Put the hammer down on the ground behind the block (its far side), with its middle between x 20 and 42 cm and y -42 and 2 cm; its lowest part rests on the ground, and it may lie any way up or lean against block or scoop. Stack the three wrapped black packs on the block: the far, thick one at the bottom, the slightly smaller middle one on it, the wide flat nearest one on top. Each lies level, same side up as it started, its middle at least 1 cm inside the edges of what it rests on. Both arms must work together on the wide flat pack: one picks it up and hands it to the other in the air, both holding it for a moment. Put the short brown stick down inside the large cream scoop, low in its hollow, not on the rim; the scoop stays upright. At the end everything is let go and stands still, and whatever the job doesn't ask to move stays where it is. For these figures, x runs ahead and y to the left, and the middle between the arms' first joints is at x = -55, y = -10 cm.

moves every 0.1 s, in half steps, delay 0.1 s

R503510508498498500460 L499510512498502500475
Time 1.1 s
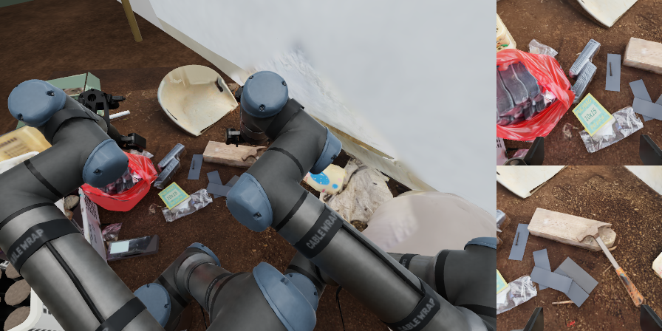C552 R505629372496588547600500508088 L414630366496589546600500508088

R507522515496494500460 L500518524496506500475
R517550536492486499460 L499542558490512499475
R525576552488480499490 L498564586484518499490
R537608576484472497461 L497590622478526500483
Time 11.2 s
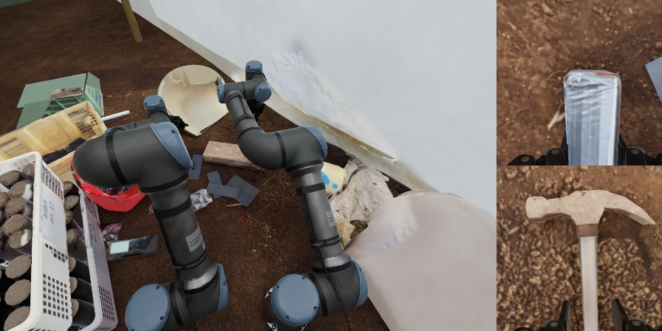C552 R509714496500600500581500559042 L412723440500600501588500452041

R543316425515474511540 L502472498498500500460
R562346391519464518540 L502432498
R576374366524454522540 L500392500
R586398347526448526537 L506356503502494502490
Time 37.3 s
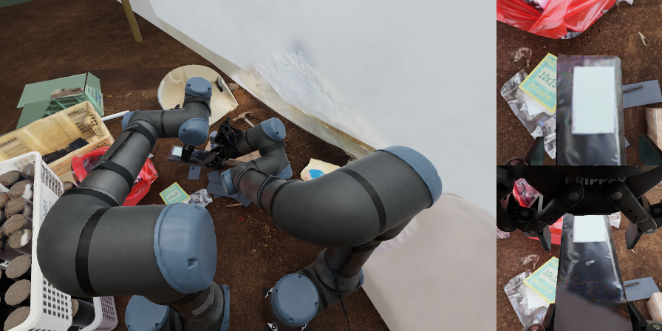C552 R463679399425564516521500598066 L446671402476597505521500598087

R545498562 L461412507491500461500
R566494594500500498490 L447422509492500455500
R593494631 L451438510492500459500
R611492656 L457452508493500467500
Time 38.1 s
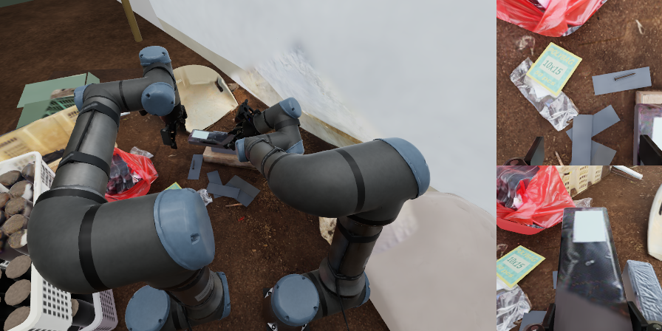C552 R483678427426565516521500598066 L439659404499600500521500598087

R579522605 L496500500
R554536571
R533534541
R518526522
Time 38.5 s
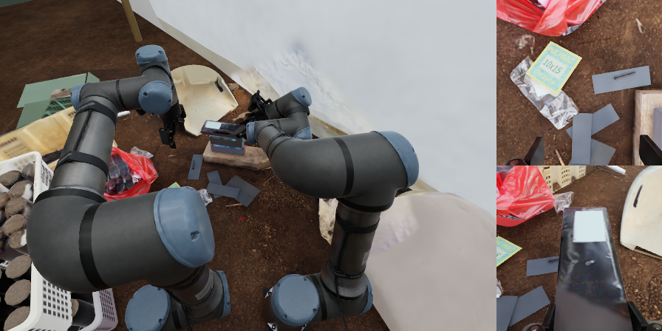C552 R492681440426566516521500598066 L438658404500600500521500598087

R509514511
R503506506
R502502504
hold
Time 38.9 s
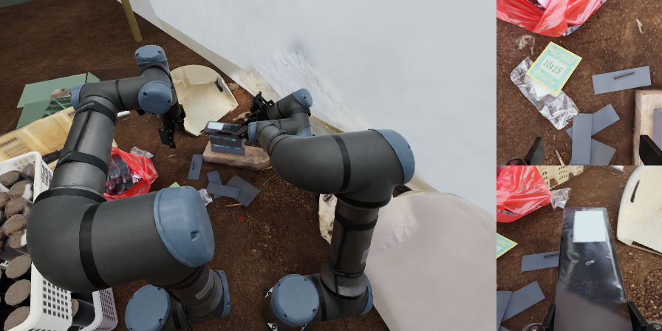C552 R493683441426566516521500598066 L438659404500600500521500598087

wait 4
R500510498
R500522498
R500532498
R500542498
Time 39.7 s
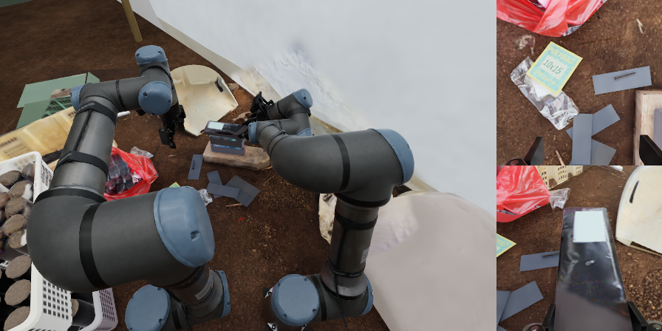C552 R493684441426566516521500598066 L438659404500600500521500598087

R500538498
R500530498
R500522498
R500514498
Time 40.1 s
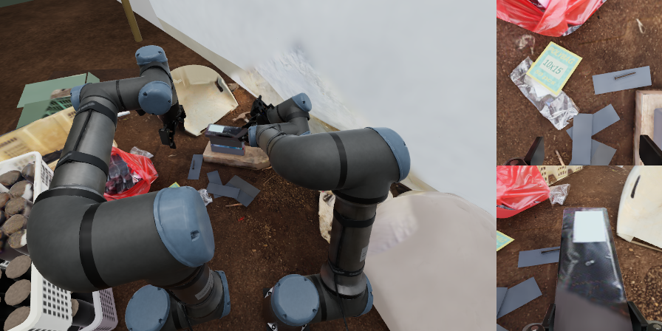C552 R493688441426566516521500598066 L438659404500600500521500598087

R500510498500500498523
R500506498500500498523
R500506498500500498523 L510506495500498500460
R498504498498500498523 L519516488500496500460
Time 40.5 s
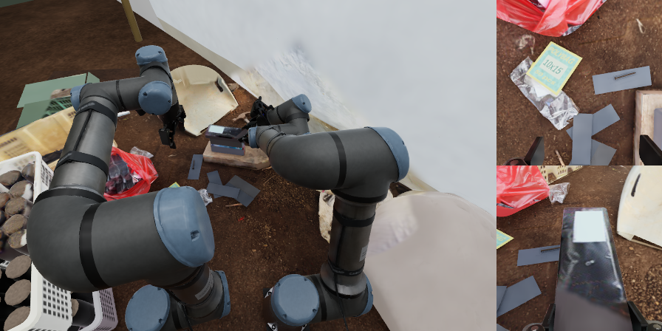C552 R493689441426566516521500598066 L438659404500600500521500598087

R508494497498500500522 L547538470500488500460
R518482496500500500507 L570558454500484500490
R545458490 L600584435500476500460
R571434486 L623602421500470500463
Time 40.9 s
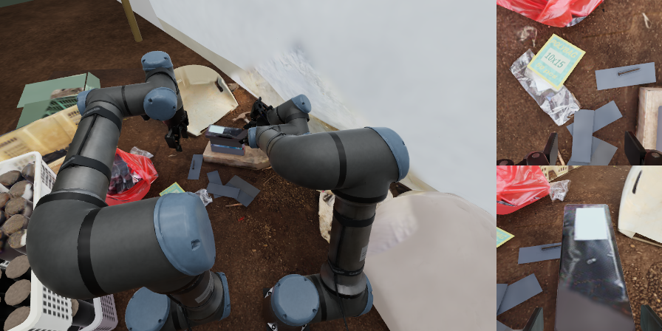C552 R494689440427566516521500598088 L444664400500600500516500599051

R602416483499500494500 L641616408500466500477
R624408481497500490500 L649624401500464500481
R644408481496500480500 L651632399500462500485
R658412480495500471500 L651636399500462500495
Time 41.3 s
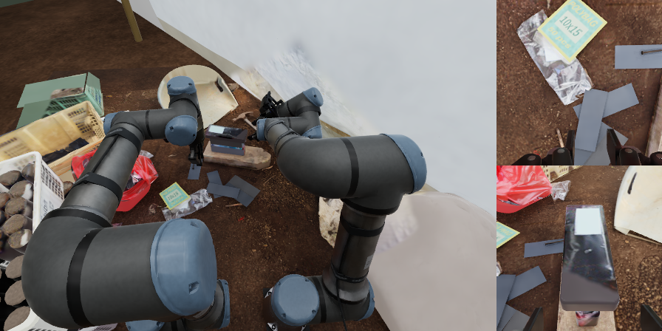C552 R506679438429569515521500598088 L461678389500600500501500600028

R668416481493500465500 L635648410500466500500
R674420481491500461500 L618658420500472500500
R664426482491500463500 L588664439500478500500
R654432482493500465500 L562666453500484500500
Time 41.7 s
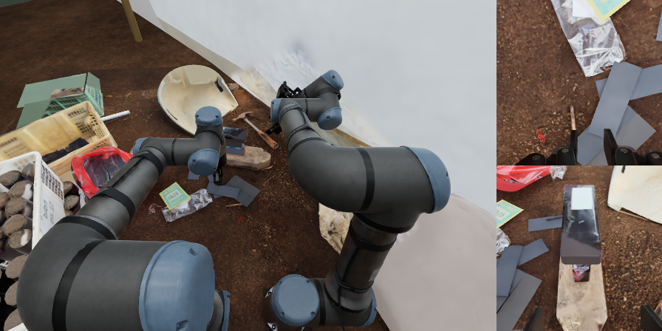C552 R529669436441580512521500598088 L478698378500600500487500599028

R624444485495500471500 L539642469500490500500
R597454489496500478500 L522616482
R565468492497500486500 L511578489
R541478496499500492500 L507548495
